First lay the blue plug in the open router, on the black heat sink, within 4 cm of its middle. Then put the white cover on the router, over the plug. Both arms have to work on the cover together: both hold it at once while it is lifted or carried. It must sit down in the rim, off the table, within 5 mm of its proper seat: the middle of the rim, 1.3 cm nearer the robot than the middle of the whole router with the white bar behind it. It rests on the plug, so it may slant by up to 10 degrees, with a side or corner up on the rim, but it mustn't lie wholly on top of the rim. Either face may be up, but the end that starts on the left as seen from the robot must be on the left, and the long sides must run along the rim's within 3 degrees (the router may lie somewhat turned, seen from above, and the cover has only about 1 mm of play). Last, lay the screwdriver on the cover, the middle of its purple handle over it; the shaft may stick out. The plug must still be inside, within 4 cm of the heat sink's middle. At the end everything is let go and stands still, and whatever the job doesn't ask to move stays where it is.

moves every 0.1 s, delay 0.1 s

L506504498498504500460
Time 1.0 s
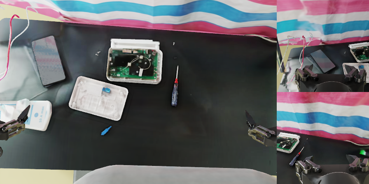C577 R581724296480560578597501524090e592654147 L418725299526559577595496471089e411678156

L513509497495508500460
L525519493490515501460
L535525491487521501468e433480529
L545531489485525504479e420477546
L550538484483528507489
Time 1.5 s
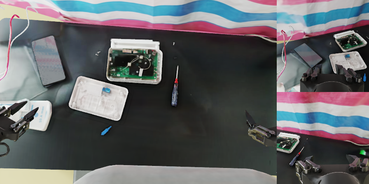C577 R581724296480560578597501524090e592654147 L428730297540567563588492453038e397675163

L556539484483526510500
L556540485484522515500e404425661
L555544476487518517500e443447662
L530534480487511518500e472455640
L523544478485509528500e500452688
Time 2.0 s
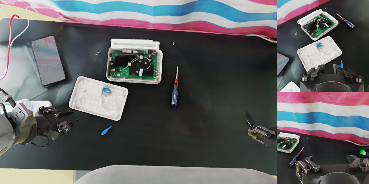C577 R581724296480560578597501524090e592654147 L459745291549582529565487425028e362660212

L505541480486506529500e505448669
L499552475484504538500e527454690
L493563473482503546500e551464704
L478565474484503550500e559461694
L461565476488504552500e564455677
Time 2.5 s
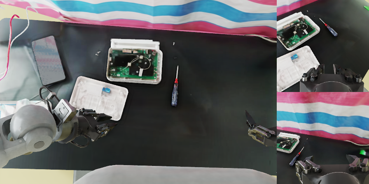C577 R581724296480560578597501524090e592654147 L483747288554581521563477426028e364667238

L441556484493506549500e554448641
L431542494498506542500e541449599
L442523505501504528500e524461554
L477506507502502509500
L498501500
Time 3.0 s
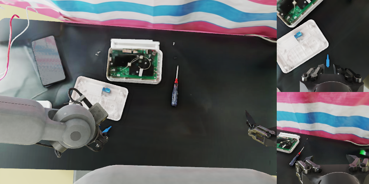C577 R581724296480560578597501524090e592654147 L473763283513598511566500425028e382656282

hold
hold
hold
L501505501
L501509502
L501515502499499500500e512496514
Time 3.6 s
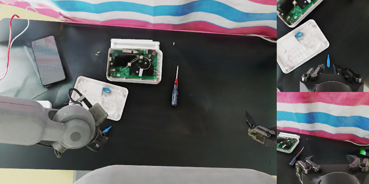C577 R581724296480560578597501524090e592654147 L473764283513598512566500425028e382656282

L502518502e515494519
L500518505
L499517504
L499513501e511497512
L499510500e513492514
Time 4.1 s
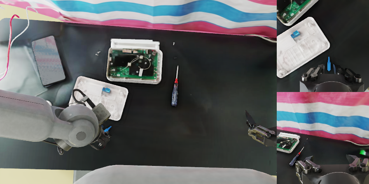C577 R581724296480560578597501524090e592654147 L474772284514598511566499425028e387655287

L498504502500500501472
L498502502500499501472
L500500501500499500482
L500500501500500500493
L500500501500500500493
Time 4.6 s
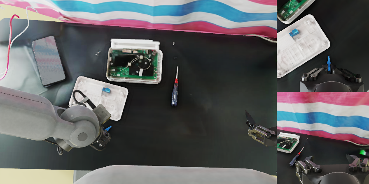C577 R581724296480560578597501524090e592654147 L474774284513599511567499426007e390653290

L500500501500500500493
L500494501
L500489501
L500481501
L500476501e501476507
L501478502e505474510
L501483502
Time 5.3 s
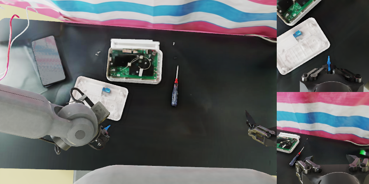C577 R581724296480560578597501524090e592654147 L474767284513599511567499426008e389648291

L500492499
L500497499
hold
hold
L502499507500498500492
L505499513500497500492
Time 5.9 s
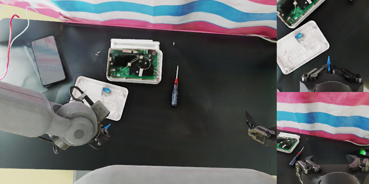C577 R581724296480560578597501524090e592654147 L474764284513599511567499426008e390644293

L511500528501494500492
L515500537501491500492e520494517
L519500549501488500492e525495519
L521500556502487501492
L523500562502485500492
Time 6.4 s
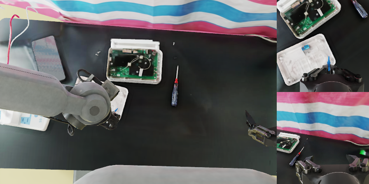C577 R581724296480560578597501524090e592654147 L481763298511599512577499436008e398643298

L525500561501484500492
L523501561501484500492
L524500559501485500492
L520501553501487500492
L518501547501489500492
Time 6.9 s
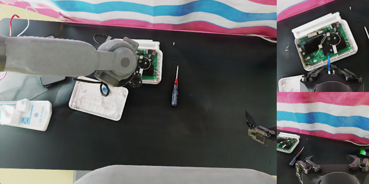C577 R581724296480560578597501524090e592654147 L494763326507599515591500459008e411645305

L512505534500491500492
L509507524500493500492
L504511511500497500492
L502513504
L500514500
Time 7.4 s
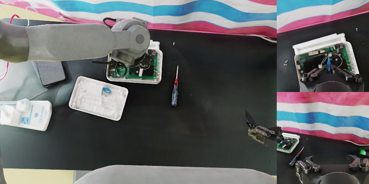C577 R581724296480560578597501524090e592654147 L499766339506598516595500469008e420648307

L501514499
L501510500
L501508500
L500504501
L501503499
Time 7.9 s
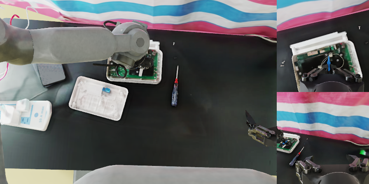C577 R581724296480560578597501524090e592654147 L499770339505599516595500469008e421651307

hold
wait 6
L500499500500500500514
L500499500500500500511
L500498500500500500509
L500497501
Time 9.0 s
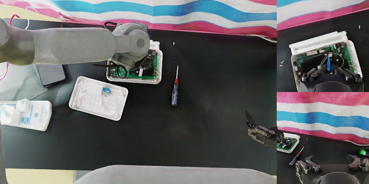C577 R581724296480560578597501524090e593655148 L499771338505599516595500469017e421651307

R495502500496501500460 L500493500
R490505501492502500460 L500489501
R475506504485503500460e535514531 L499484501
R465510505478505500460e573502566 L498481500
R448510508473504500466 L492484497
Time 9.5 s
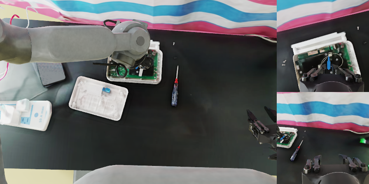C577 R577729295486573567599506515044e601656157 L499767338505599516595500469018e420649307

R440519504466504499478e612457700 L487489493498500500500
R429528500457505496492e572365800 L477495489497499500500
R426537493447507492500e506334834 L471498487497499500500
R430550485439511484500e444343833 L464500482496499500500
R426558485434516479500e422435798 L462499480496500499500
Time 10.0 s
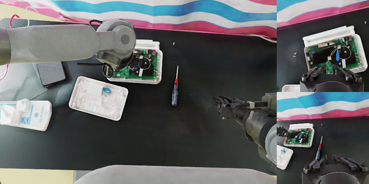C577 R552732302474586545596525508016e633646208 L489764334505599512595499470018e410646304

R408559488438518477500e399528755 L459499479496500499500
R369557487443517483500e376607709 L457499478496499499500
R328555473453515495500e366631665 L458499478495499499500
R310556460460515503500e362633625 L458499478495499500500e471486480
R316553457472513507500e369615589 L461499481496499500500e475485481
